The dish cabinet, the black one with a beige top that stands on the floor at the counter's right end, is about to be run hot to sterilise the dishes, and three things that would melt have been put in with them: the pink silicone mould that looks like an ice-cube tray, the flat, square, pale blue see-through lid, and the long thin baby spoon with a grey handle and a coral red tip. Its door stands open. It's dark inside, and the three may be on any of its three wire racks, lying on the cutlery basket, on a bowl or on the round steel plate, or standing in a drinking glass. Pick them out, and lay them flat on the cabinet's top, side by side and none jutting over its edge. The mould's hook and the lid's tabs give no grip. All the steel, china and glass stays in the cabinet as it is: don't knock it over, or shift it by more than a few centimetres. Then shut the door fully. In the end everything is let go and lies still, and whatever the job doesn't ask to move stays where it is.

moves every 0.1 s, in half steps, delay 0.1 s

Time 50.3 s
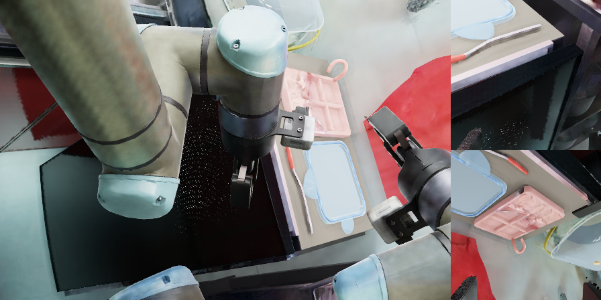C543 R647572320542555572414497551088 L626625311569571483476500403088

done
